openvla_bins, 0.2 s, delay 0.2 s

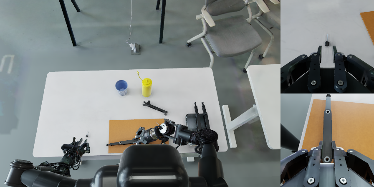R -32 290 1225, -66 39 64, -14 -91 40, 20. L -343 287 1215, 11 -38 92, 99 13 -7, 27. Camera 1272, -1 -41 -91

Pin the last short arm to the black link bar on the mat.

128 128 128 128 128 128 22 129 125 144 126 127 127 81
